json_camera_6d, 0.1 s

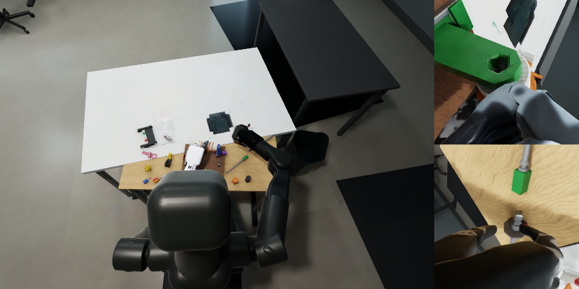R 169 12 1200, 66 56 51, -53 -14 84, 27, tips -22 106 164, -24 154 181, -27 98 112, -46 102 113, -63 103 107. L -57 14 1164, 67 -27 69, 19 -83 -52, 53, tips 47 100 159, 49 175 163, 42 111 102, 62 113 95, 77 117 89. Camera 1125, 2 -47 -88
{"right": {"position": [0.169, 0.012, 1.200], "rotation": [-0.534, 0.820, -0.204, -0.529, -0.136, 0.838], "gripper": 0.027, "thumb": [-0.022, 0.106, 0.164], "index": [-0.024, 0.154, 0.181], "middle": [-0.027, 0.098, 0.112], "ring": [-0.046, 0.102, 0.113], "little": [-0.063, 0.103, 0.107]}, "left": {"position": [-0.057, 0.014, 1.164], "rotation": [-0.719, -0.480, 0.503, 0.194, -0.833, -0.518], "gripper": 0.053, "thumb": [0.047, 0.100, 0.159], "index": [0.049, 0.175, 0.163], "middle": [0.042, 0.111, 0.102], "ring": [0.062, 0.113, 0.095], "little": [0.077, 0.117, 0.089]}}

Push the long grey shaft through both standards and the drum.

{"right": {"position": [0.173, 0.011, 1.206], "rotation": [-0.533, 0.824, -0.192, -0.514, -0.136, 0.847], "gripper": 0.024, "thumb": [-0.022, 0.106, 0.164], "index": [-0.024, 0.154, 0.181], "middle": [-0.027, 0.098, 0.112], "ring": [-0.046, 0.102, 0.113], "little": [-0.063, 0.103, 0.107]}, "left": {"position": [-0.057, 0.014, 1.164], "rotation": [-0.719, -0.480, 0.502, 0.195, -0.833, -0.518], "gripper": 0.004, "thumb": [0.047, 0.100, 0.159], "index": [0.049, 0.174, 0.163], "middle": [0.042, 0.111, 0.102], "ring": [0.062, 0.113, 0.095], "little": [0.077, 0.117, 0.089]}}
